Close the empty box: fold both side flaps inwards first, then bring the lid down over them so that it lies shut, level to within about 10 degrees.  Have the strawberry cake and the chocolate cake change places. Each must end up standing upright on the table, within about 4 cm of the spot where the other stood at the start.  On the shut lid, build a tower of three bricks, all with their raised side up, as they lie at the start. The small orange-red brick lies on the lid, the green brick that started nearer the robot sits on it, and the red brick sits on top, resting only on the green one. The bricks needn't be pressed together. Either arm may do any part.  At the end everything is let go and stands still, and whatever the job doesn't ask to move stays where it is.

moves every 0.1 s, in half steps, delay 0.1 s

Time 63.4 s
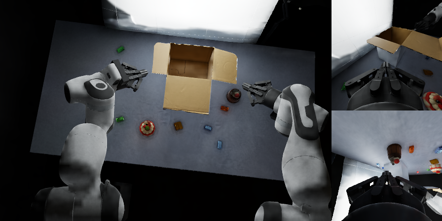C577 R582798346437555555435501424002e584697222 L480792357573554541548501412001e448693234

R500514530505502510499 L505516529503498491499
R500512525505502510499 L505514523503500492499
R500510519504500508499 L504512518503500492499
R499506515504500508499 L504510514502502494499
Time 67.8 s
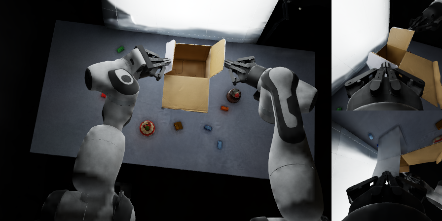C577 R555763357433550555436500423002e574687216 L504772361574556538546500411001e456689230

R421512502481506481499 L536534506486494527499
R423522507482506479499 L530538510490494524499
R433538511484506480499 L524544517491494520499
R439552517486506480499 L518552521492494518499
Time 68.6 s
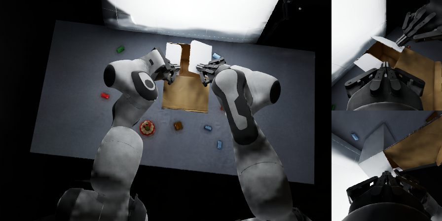C577 R531772355441566547437498423002e563689218 L512780357565569533547499412001e463691230

R497558528496506488499 L500510525500496506499
R503534527499506491499 L500512523500496506499
R524492515500508494499 L490498516501496504499
R542460500500508494499 L478482503
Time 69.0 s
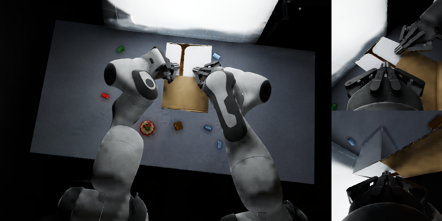C577 R530781356444570545436498423002e561693220 L512780359563570534547500412001e463691230

R555442487500510494499 L468468493
R570444469494522494499 L456464474502498494499
R581456450487534494499 L448464454504500489499
R571474448486532493499 L454472444504500489499
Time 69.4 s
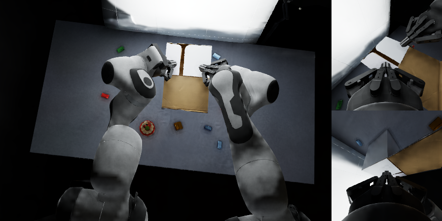C577 R537775356447570548432499426002e562689218 L508778361562570536549501413001e463691230

R572486440484538492499 L451480428505502485499
R574492439484542492499 L455484417506504483499
R566494444486538491499 L465486418506506483499
R569492441486540491499 L462488413508506484499
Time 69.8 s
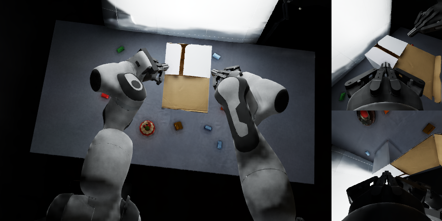C577 R548773350456574552421496439002e562683212 L500777357564567538551501414001e459686227

R574488439484542492499 L464488409508506482499
R568488445486538493499 L470486416508506482499
R569494441486542493499 L471498407508506482499
R572500438486548493499 L472508404509506480499
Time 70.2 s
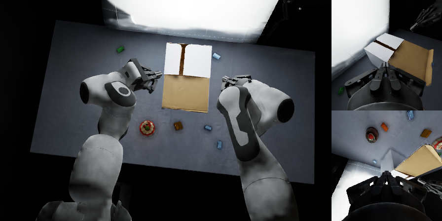C577 R558773343467578553411494454002e562678207 L494779349567562540550501414001e455682224

R565520436484554492499 L483526401508504482499
R556536435484556492499 L494540403510504484499
R536556438484556490499 L506548409509504486499
R522570444484556490499 L514548416509504486499
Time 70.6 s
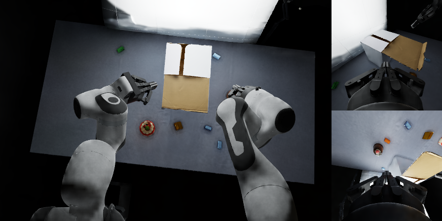C577 R568777335482584552403493477002e560675203 L490786340571558541550500414001e452679222

R510556459490542492499 L514530435508504488499
R506562470492540493499 L511528443508504488499
R510562478493538491499 L509528450508504488499
R512562483493538491499 L508530452508502488499
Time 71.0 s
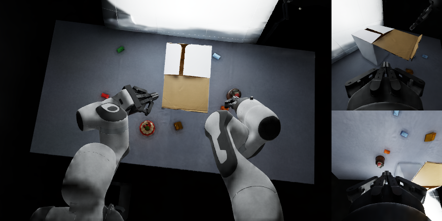C577 R568786327494588547400494498002e554676203 L491794332573555541549499413001e451680222

R511544493497530490499 L507522462508502490499
R510538497499526491499 L507508473507502492499
R509530499501522492499 L507494481507502492499
R511528499501522492499 L507486486507502492499
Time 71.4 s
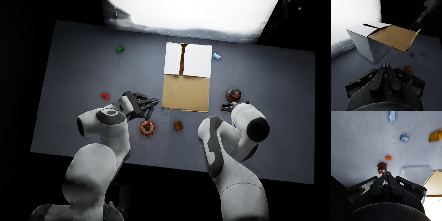C577 R569794324501590543401495512002e549679204 L491799329574554541549499413001e451681223

R511524499501518492499 L507486486507500492499
R508522501501516492499 L507486486507500492499
R508518503501514492499 L503488486506500494499
R507516505501514492499 L500490487
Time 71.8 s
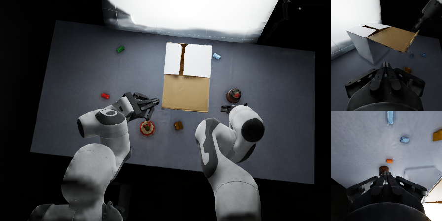C577 R569799322504591541402496519002e546681206 L492798328575551542549499413001e450680223

R507516505501514492499 L499490489
R505514504501514492499 L500490494
R504510506503510492499 L501492496
R504504508503508492499 L501496498
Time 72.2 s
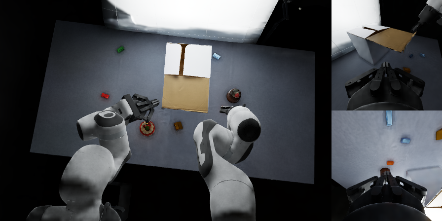C577 R569801321507591540403498524002e543682206 L492797327576550542549500413001e450680222

R505500510503506492499
R507496511505504493499
R505496510504504495499 L499504502
R505496510504504495499 L499504502
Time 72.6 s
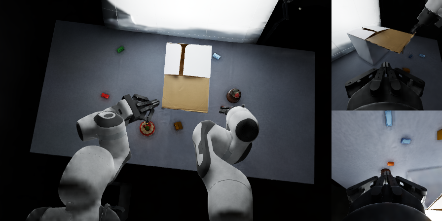C577 R569802321509592539403498525002e542683206 L492797327576549542549500413001e450679222

R505496510504504495499
R504498508
R500500506
R501502504
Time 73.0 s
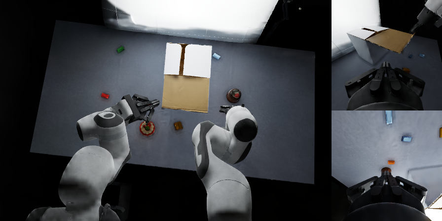C577 R570801322511591540404500526002e542683206 L492797327576549542549500413001e450679222

hold
hold
hold
hold
hold
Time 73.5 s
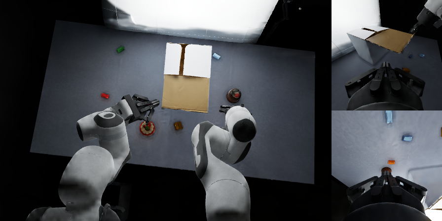C577 R570802322512591541404500527002e541684207 L492797327576549542549500413001e450679222

hold
hold
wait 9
R496500499499498502540 L531498502
R496500499500498500540 L559496501499496502499
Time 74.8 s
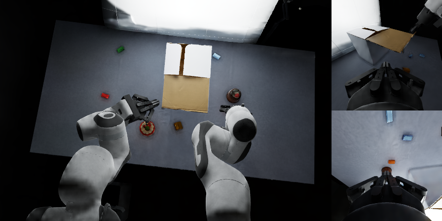C577 R570801323512590541404500527003e541684207 L492797327576549542549500413001e450679222

R498500499500498500540 L566474500
R498498499500498500540 L565452497
R501498498500500500534 L539424497
R501498498500500500525 L513402498
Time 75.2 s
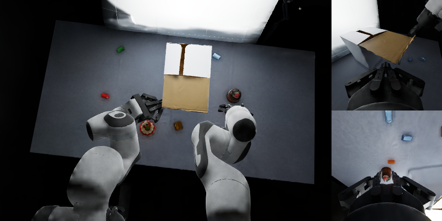C577 R570802323511591541404500527037e541684207 L502795327575550543549500413001e453679221

R489522507500500500516 L497390501
R478544514500500500507 L494390500
R471568522 L497396503
R471582528 L499402510
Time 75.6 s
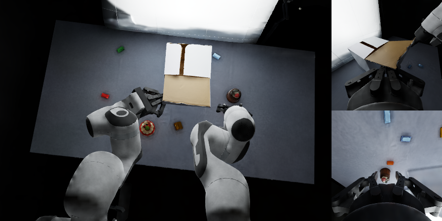C577 R568804323510591540403500526057e541685208 L503780330575549545551501414001e453674215

R484584528 L500410523
R495582526503506497500 L501416534
R503568522505506498500 L502428549
R506554519505504498500 L502436560
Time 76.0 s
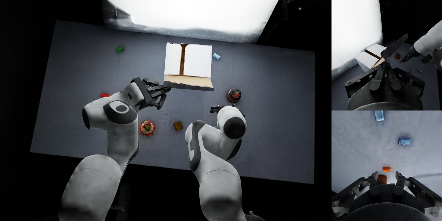C577 R564816324511592538403500526057e540692214 L504767335575548544550500414001e453672212

R503532516506504500500 L502452573496500505499
R502514513506502500500 L503468584495500507499
R502502513506502500500 L506490593492500510499
R501496511 L508504600492500512499
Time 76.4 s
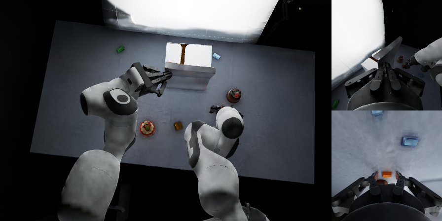C577 R565822325511592538404500527057e540697217 L504758345575549544551500414001e453674214

R501496509 L508520604490500518499
R500498506 L508530606489500519499
R501500504 L506542604488500521499
L507552602488498523499
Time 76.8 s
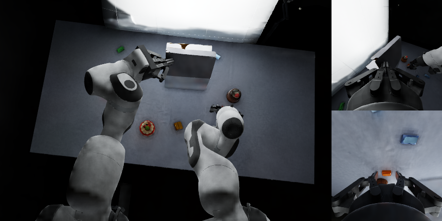C577 R565821326511591540404500527057e540697217 L506759357571556541550500414001e456681223

L505564595488500523499
L505568584488500521499
L503554565490500516499
L500552549492502512499
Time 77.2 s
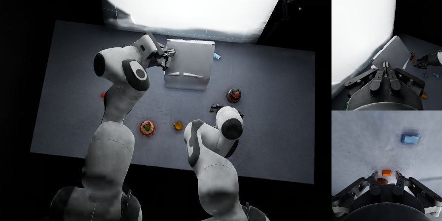C577 R565822326511591541404500527057e540697217 L507768369565566539551501414001e460692232

L498544537493502508499
L494540530493502508499
L493536525494502506499
L492524518495502507499
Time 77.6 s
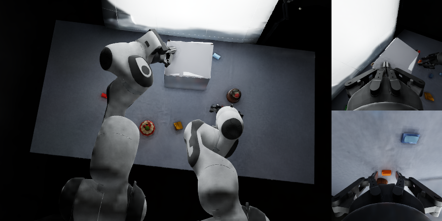C577 R565822327511591541404500527057e540697217 L508775374562569538551501414001e462701237

L492520512496502505499
L491518507
L490518505
L488520504
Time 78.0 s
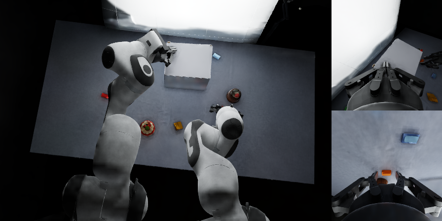C577 R565822327511591541404500527057e540697217 L508778375562569537551501414001e462704238

L488520504
L488518504
L488514504
L489514502
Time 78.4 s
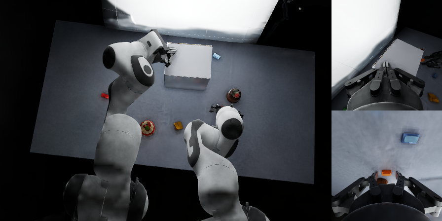C577 R565822327511591541404500527057e540697217 L509780375561570537551501414001e462705239

L489514502
L489514502
L489514502
L489514502
L487514502
L487514500
L487514500
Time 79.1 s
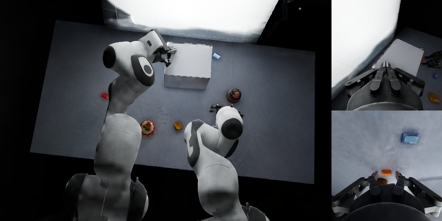C577 R565822327511591541404500527057e540697217 L509780376561570537551501414001e462706239

L487514500
R500500500500500500460 L484486497496500501540
R500500500500500500460 L481456493496500501540
R500500500500500500460 L466442476494502504537
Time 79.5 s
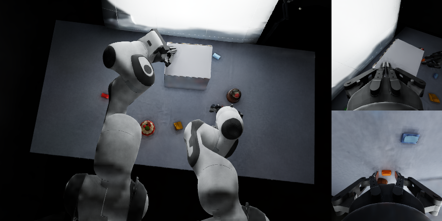C577 R565822327511591541404500527049e540697217 L508779376561570537551501414009e462705239

R500500500500500500460 L454430456494504504529
R500500500500500500466 L438438434494506506521
R500500500498500499470 L426456413491506507512
R500500500498500499470 L421478398490508509500
